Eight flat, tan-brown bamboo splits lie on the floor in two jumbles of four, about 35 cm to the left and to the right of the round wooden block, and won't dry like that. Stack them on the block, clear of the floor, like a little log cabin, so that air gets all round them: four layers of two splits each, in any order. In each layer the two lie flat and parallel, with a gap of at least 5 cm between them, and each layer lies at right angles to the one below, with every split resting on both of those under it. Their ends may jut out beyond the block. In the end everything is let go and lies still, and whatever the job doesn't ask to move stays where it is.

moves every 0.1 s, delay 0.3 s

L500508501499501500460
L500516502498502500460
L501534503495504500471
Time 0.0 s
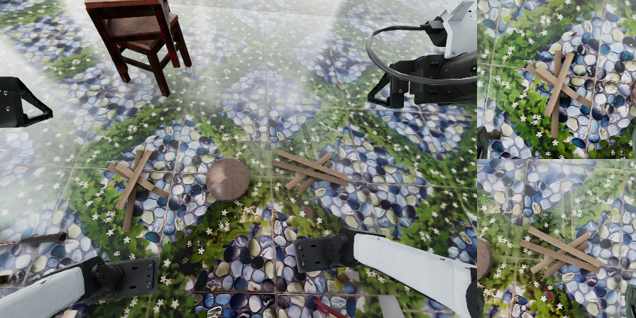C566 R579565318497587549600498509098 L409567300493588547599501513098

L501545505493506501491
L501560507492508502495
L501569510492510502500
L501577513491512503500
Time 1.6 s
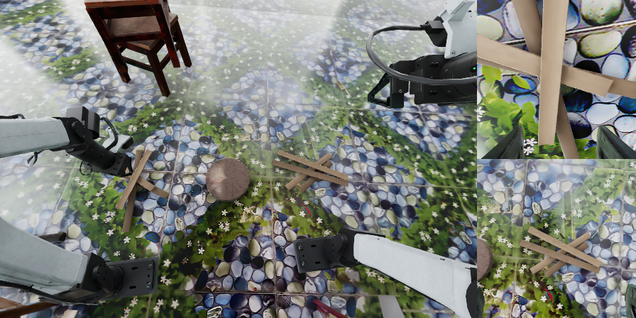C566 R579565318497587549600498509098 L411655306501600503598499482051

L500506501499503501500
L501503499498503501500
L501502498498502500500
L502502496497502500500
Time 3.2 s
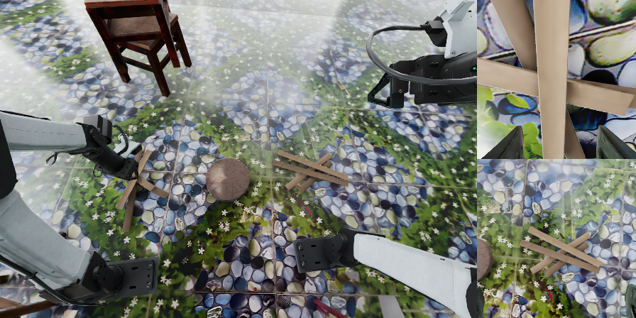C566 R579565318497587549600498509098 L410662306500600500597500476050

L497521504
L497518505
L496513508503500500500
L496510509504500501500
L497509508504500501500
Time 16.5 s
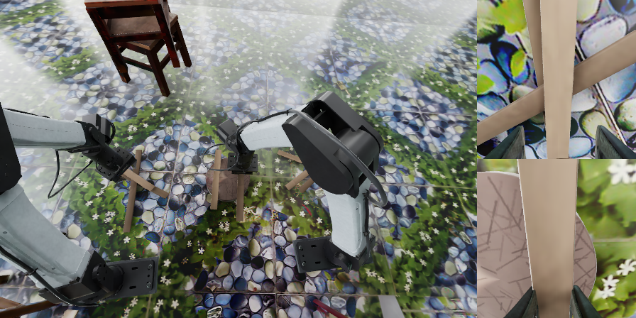C566 R511666313499600498600500498024 L408664310500600500549500587049

R499509503 L502518495
R499506503 L502515498
R499506503 L502514497501502499500
R500506502 L502514495
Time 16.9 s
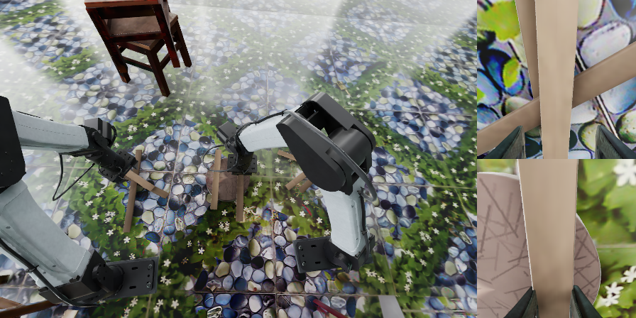C566 R511670313500600498600500498024 L408669310501600502548498588049

R500506501 L502513494
R500506501 L502513494
R501506501 L503513494
R501504501 L503510493
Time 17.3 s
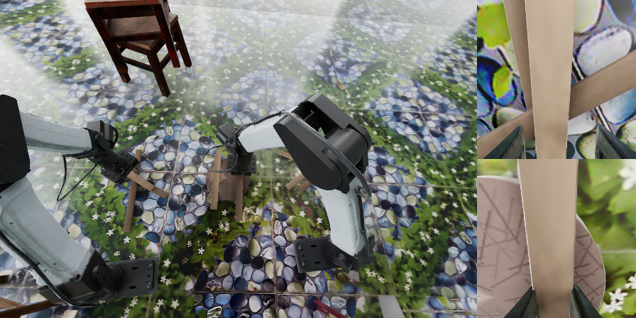C566 R510671314500600498600500498024 L408672311501600504548496588049

R501503501 L502507493
L502505493
L503505493
L503505492
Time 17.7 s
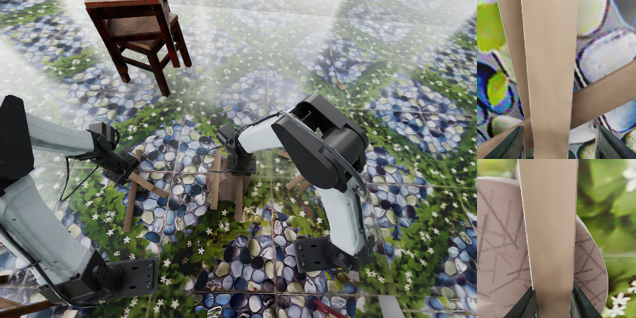C566 R510672314499600498600501498024 L408674311501600505548495588049

R501502500 L503505492
L502504493
L502503496
L501501498
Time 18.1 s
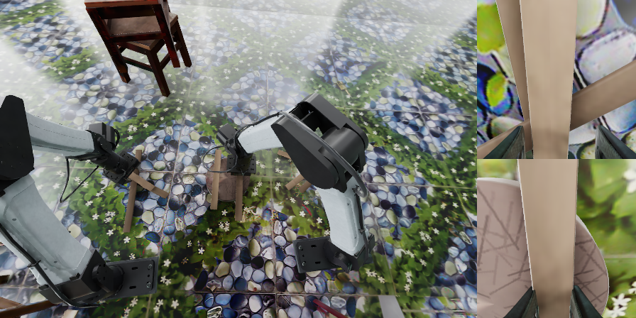C566 R510673314499600498600500498024 L408674311501600504548496587049

hold
hold
hold
hold
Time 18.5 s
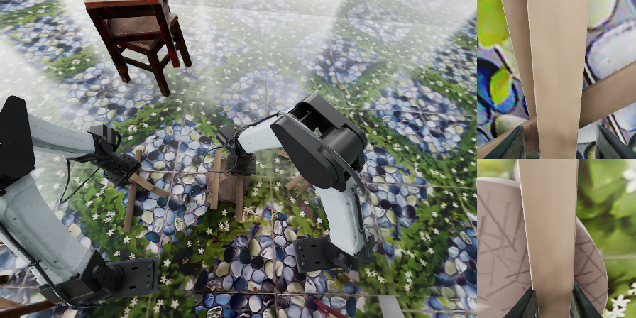C566 R510673314500600498600500498024 L408675310502600503550496587049

R500500500500500500526 L500500500501500500460
R500500500500500500526 L500500500501500500460
R500500500500500500522 L500500500500500500470
L500500501500500500477
L500500501500500500477
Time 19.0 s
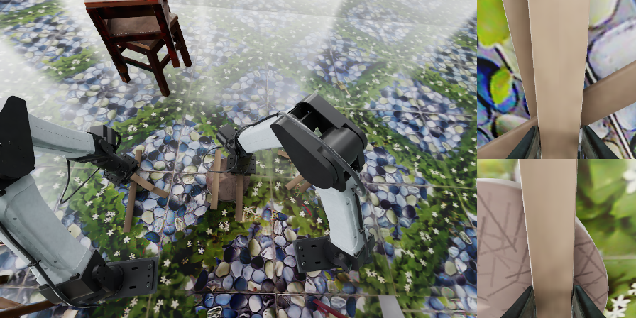C566 R510673314500600499600500498049 L408675309502600503550496587024

L500499501500500500477
R501495500 L500494501
R501490500 L500488501
R502479500 L500475501
R503468500500499500500 L500462501
R516461504501492501500 L513451504501513501490
R528458509502485502500 L525448507502526501490
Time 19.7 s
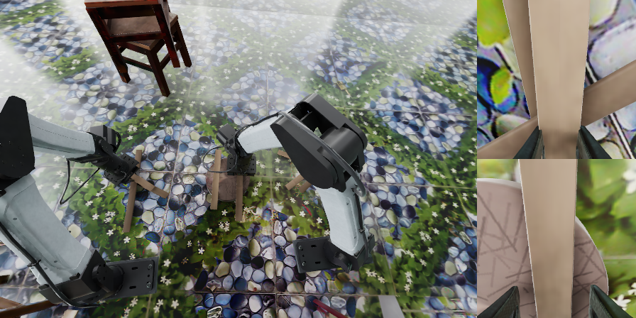C566 R511673313500600498600499498049 L409674309502600502550497587024

R544468509501480501500 L543460507501539501490
R553480505499477499500 L555473506499547501490
R554489502498474498500 L559483506499551502490
R552491502499472499500 L559487508500552502490
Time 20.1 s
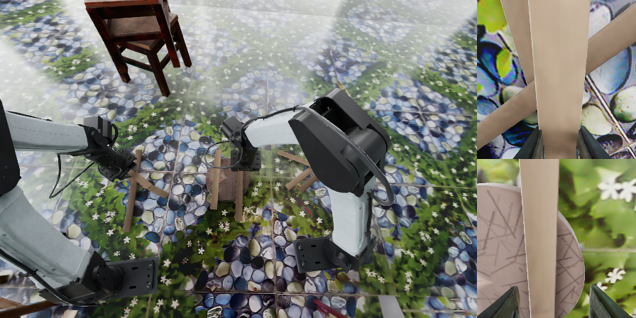C566 R517663317498600500600502506049 L414662310502600504565496576024

R550491504500471500500 L557488511502552501490
R548490506501470501500 L556489513502552501490
R547491509502470502500 L556492513502552502490
R546492509502470502500 L557496510501552502490
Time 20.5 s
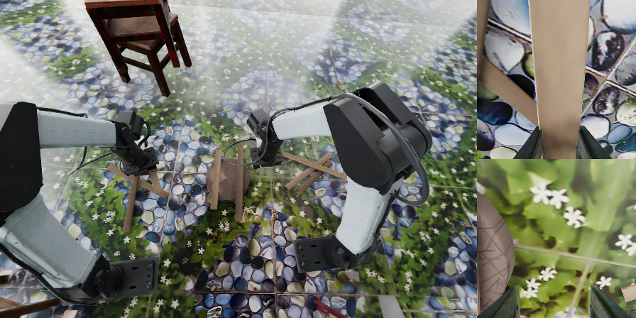C566 R536662319501600497596500526049 L435659311503600501595497532024

R546492509503470502500 L557498507500553503490
R546492509503469502500 L556498506499553503490
R546492509503469502500 L556497508500553503490
R545493510502469502500 L556497509500553503490
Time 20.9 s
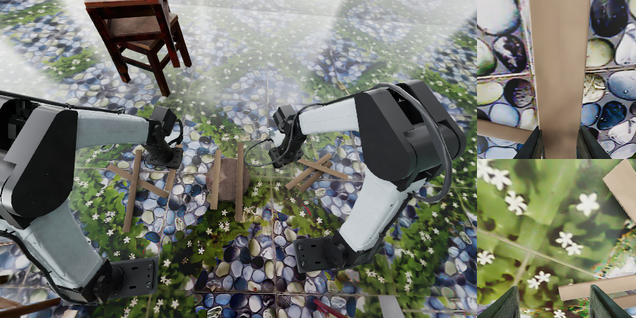C566 R552662322501600496588501548049 L454658314504600502598497478024

R545495509502469502500 L555497507500553503490
R545496509502469502500 L555498506500553504490
R544500511502469502500 L555500505500553504490
R544505512502470502500 L555502504500554504490
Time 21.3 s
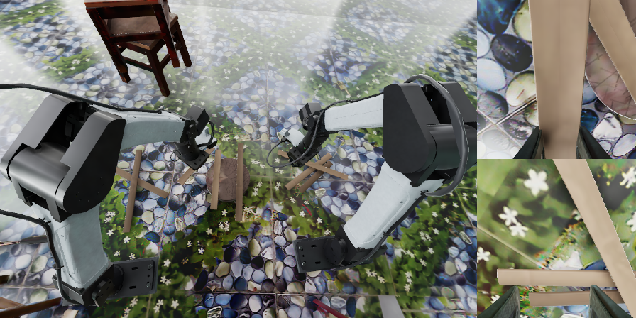C566 R569661325501600497574502568049 L474658318504600502573498431024

R534513509501472502500 L546505502499548504490
R525518504500475502500 L536508501499542504490
R511516502500480502500 L520508499499530504490
R503512503500485502500 L509508499499522504490
